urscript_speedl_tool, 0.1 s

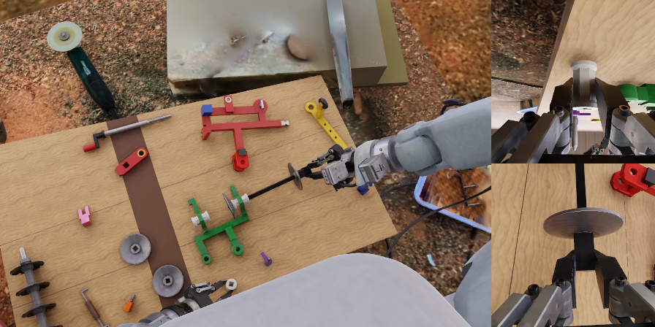R 144 1039 329, -66 75 9, -39 -44 81, 17. L -36 1067 66, 57 71 42, -60 0 80, 19. Camera 1213, 0 95 32, 100 0 0

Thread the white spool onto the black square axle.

speedl(in_tool([0.000, 0.000, 0.000, 0.00, 0.00, 0.00]), a=5) # right
rq_move(255) # right
speedl(in_tool([-0.103, 0.045, -0.076, -0.03, -0.18, 0.89]), a=5) # left
rq_move(255) # left
